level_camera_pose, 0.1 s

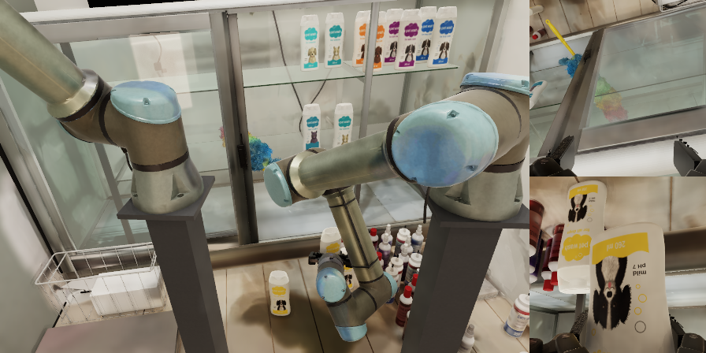R 179 795 857, 16 45 88, -98 0 17, 67. L -245 -48 978, 5 89 45, -99 -1 13, 88. Camera 1048, -3 48 87, 100 6 0
R545699464516545588402500517067 L439488494505589545401499513088

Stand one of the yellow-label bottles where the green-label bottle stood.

R546684470515545588401500517056
